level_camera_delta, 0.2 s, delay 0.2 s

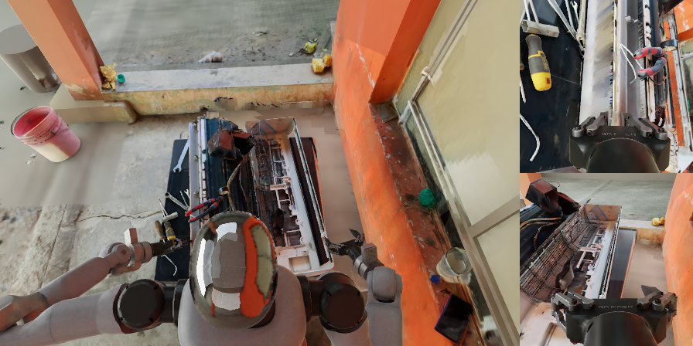R 294 1115 450, -24 58 78, 95 0 30, 102. L -284 1196 442, 64 64 42, 68 -73 8, 23. Camera 1331, 0 84 54, 100 0 0

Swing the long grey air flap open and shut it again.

L503503500500500500499
